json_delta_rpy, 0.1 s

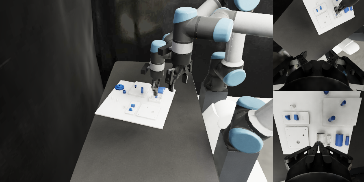R 400 -30 75, 0 0 -100, -26 -97 0, 3. L 321 252 298, -2 0 -100, -66 -75 2, 85. Camera 441 1030 771, 5 -84 -55, -100 -7 0

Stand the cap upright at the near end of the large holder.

{"right": {"position": {"x": 0.2, "y": -0.1, "z": 0.5}, "grip": 0.00}}
